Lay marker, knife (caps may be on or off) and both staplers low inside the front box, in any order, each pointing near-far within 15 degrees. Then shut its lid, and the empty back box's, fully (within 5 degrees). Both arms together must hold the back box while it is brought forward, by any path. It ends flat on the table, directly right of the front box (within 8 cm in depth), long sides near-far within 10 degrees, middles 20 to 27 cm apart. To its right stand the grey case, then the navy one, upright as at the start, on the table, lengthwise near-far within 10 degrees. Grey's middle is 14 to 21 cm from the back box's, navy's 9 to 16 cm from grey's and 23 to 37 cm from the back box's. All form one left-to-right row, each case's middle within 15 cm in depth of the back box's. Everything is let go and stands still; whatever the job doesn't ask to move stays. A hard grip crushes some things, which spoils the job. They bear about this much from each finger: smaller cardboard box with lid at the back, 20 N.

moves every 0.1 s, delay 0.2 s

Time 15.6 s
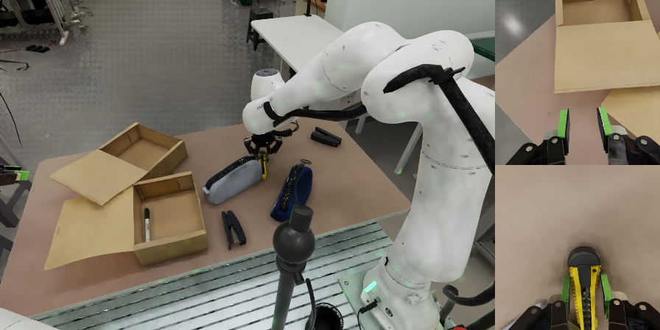C543 R517683449500600500600500502031e577556366 L353634383534570562588500452030e378566236

R528457506500498499490
R515439503500496499490
R491434489500495499490
R479444479499496499490
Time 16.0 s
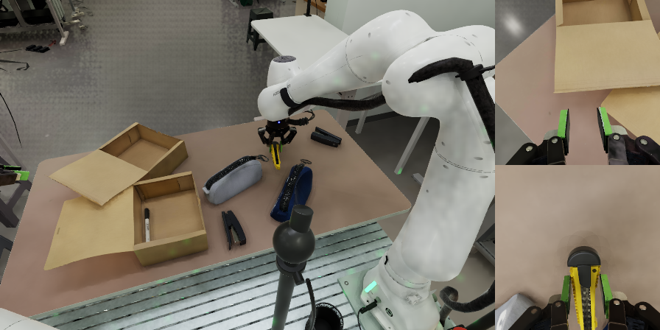C543 R528671453499600500600500504031e584552363 L353634383534570562588500452030e378566236

R459474467500496499490
R450492462500496499490
R447504459500496499490
R447503461501497499490
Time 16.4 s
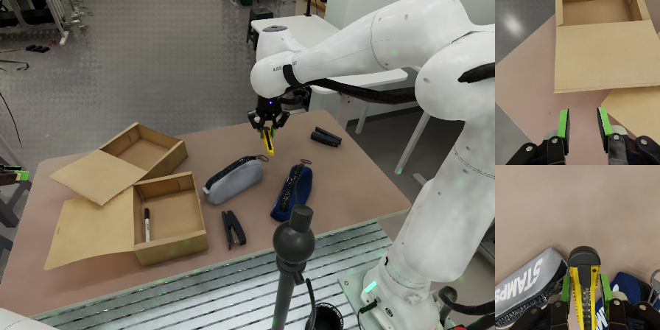C543 R516653443499600499599501511031e590549356 L353634383534570562588500452030e378566236

R447500462501497499490
R447501460500497499490
R447501461500497499490
R446501462500497500490
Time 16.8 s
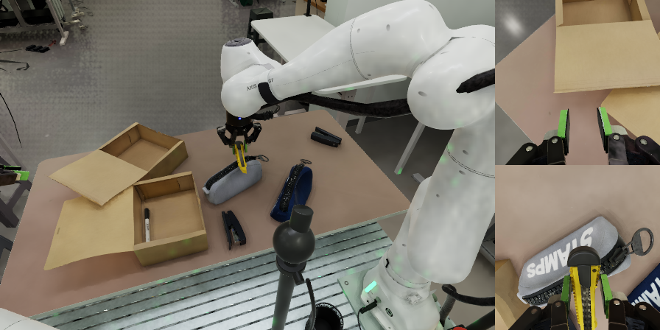C543 R493654425500600500598500517031e583551355 L353634383534570562588500452030e378566236

R446501460500497500490
R446501460500497499490
R446500461500497499490
R446500462500497499490
